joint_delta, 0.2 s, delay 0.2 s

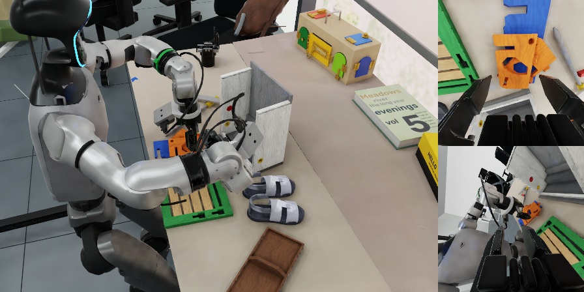R joints -73 -64 54 29 74 67 81, 280 -95 190, -9 97 -23, 49 -16 -86, 28. L joints -77 44 -71 1 15 -35 -86, 258 73 55, 2 7 -100, 7 100 7, 80. Camera 159 -756 767, 16 73 -67, 98 -21 0

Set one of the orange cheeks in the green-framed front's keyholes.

R499499500500500500500499 L509489492515521499515500
